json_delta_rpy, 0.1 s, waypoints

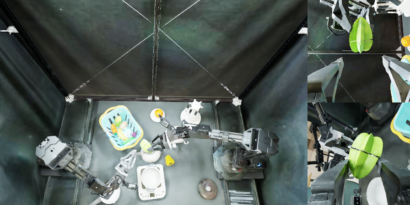R 24 20 263, -28 92 -26, 62 -3 -78, 44. L -2 89 256, 76 -64 11, 8 -7 -99, 67. Camera -225 18 1247, 45 -2 -89, 1 -100 2

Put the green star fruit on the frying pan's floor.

{"right": {"position": {"x": -0.7, "y": 0.0, "z": 0.4}, "rotation": {"roll": 0.0, "pitch": -0.2, "yaw": -0.7}, "grip": 0.55}, "left": {"position": {"x": 36.7, "y": -27.0, "z": 5.1}, "rotation": {"roll": 0.6, "pitch": 0.0, "yaw": 0.2}, "grip": 1.00}}
